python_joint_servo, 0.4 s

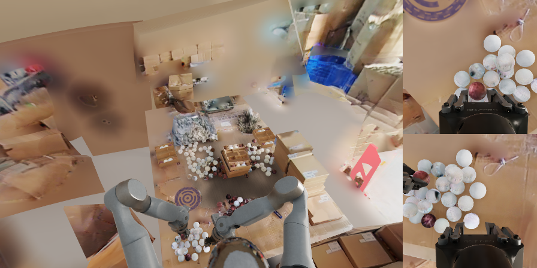R joints -157 -70 82 115 156 -2 42, 272 28 59, -1 26 -97, 23 -94 -25, 42. L joints 134 67 -50 -113 -145 19 -21, 335 175 60, 0 0 -100, -48 -88 1, 36. Camera -51 68 1310, 70 -4 -71, -8 -100 -2
right.servo_j([-2.746, -1.224, 1.437, 2.008, 2.728, -0.032, 0.737])
right.gripper.move(0.042)
left.servo_j([2.340, 1.172, -0.881, -1.973, -2.529, 0.339, -0.366])
left.gripper.move(0.036)

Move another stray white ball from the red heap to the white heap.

right.servo_j([-2.680, -1.188, 1.435, 2.019, 2.718, -0.138, 0.730])
left.servo_j([2.279, 1.145, -0.891, -1.999, -2.557, 0.370, -0.353])
left.gripper.move(0.025)
